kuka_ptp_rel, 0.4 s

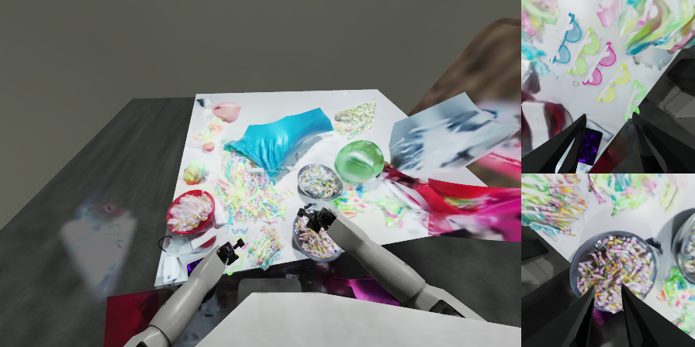R joints -1 -38 35 95 20 -53 43, 434 -224 298, 18 7 -98, 85 -51 12, 35. L joints -14 29 -28 -81 -19 38 26, 308 248 143, 18 -6 -98, -80 -59 -11, 62. Torso joints -65. Base. Camera 159 59 1157, 60 1 -80, 0 -100 -1

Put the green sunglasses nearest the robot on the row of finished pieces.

R: PTP_REL {A1 -2.59, A2 -0.97, A3 4.80, A4 -1.41, A5 4.05, A6 0.60, A7 5.65}
R: GRIP(36.5)
L: PTP_REL {A1 1.65, A2 0.01, A3 -4.35, A4 4.74, A5 -2.16, A6 -1.20, A7 1.89}
L: GRIP(63.5)
